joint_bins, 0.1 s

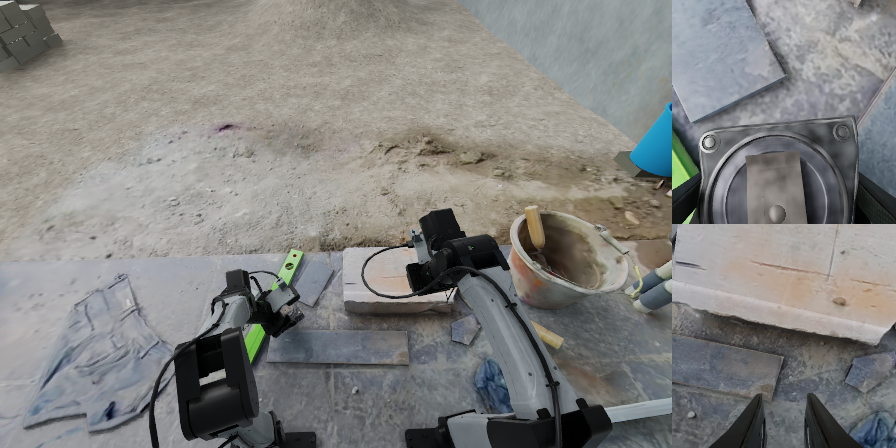R joints 10 82 91 -79 0 0, 293 -152 258, 33 6 -94, 18 -98 0, 24. L joints 15 94 51 -35 35 67, 316 195 60, 32 -50 -81, -82 -57 3, 68. Camera -46 44 868, 66 0 -75, -2 -100 -2

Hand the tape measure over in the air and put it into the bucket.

128 128 128 128 128 128 63 128 129 128 128 128 128 71
